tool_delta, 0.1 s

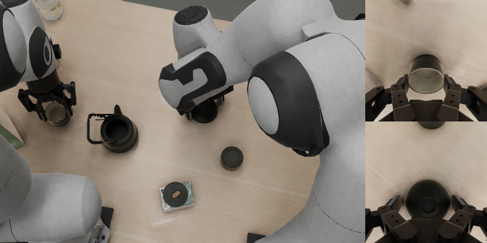R 59 1041 411, 13 96 -24, -88 0 -48, 85. L -323 1011 387, 5 93 -38, 99 1 16, 54. Camera 1050, 0 94 34, 100 0 0

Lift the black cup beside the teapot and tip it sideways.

R503500496500501500501 L503502501499498501460
